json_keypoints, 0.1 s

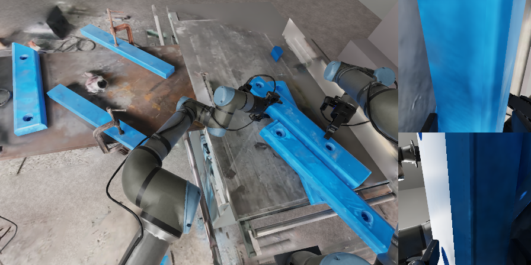R 438 -637 72, -59 68 -44, 19 -41 -89, 79. L 621 -485 74, 6 -90 -44, 21 -42 88, 81. Camera 94 30 799, 52 -18 -84, -19 -98 9
{"right": {"points": [508.9, -718.2, 124.4, 428.8, -616.5, 116.0, 447.7, -656.8, 27.9]}, "left": {"points": [613.8, -377.8, 127.0, 631.6, -506.4, 118.6, 610.9, -464.0, 29.6]}}

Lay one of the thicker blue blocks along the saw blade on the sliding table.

{"right": {"points": [509.7, -717.3, 126.0, 429.6, -615.5, 117.1, 449.0, -656.2, 28.9]}, "left": {"points": [612.9, -378.1, 126.4, 630.3, -506.8, 118.0, 609.6, -464.4, 29.1]}}
